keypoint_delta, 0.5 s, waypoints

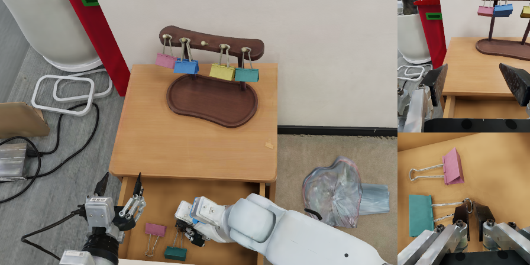R -174 969 292, -60 77 21, 33 0 94, 9. L -251 718 326, 7 25 97, 100 -1 -7, 67. Camera 1285, -12 86 50, 99 13 0

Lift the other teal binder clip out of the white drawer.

R499502502503500509497500491 L500500500506499500497499501
